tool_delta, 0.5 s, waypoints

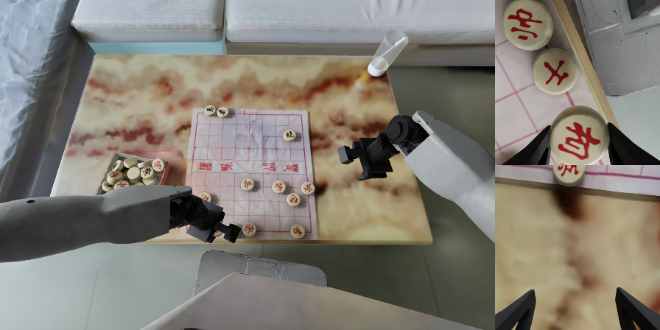R 335 683 268, -14 99 -5, -9 4 100, 67. L -94 766 100, 24 96 -13, -42 -2 -91, 45. Base. Head 8 68. Camera 822, 0 93 38, 100 0 0

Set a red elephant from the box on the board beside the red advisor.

R500500500499500500501 L498499509500500500495 B500500499
